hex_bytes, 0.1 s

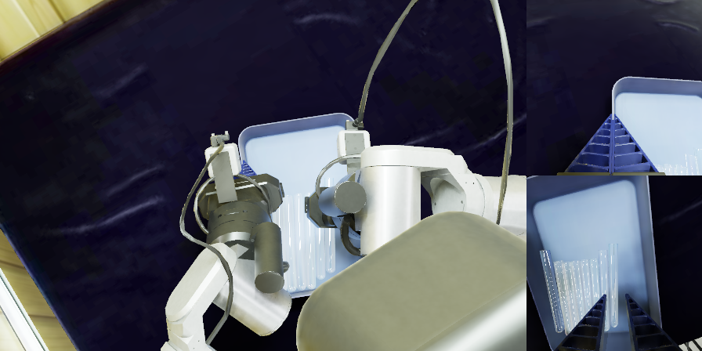R 113 1056 181, -11 98 19, 99 11 1, 26. L -32 1081 260, -1 66 75, 98 -16 15, 2. Camera 1120, 0 98 22, 100 0 0

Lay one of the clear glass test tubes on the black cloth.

7F77F68158057F7814C1E800800800800800800FFF
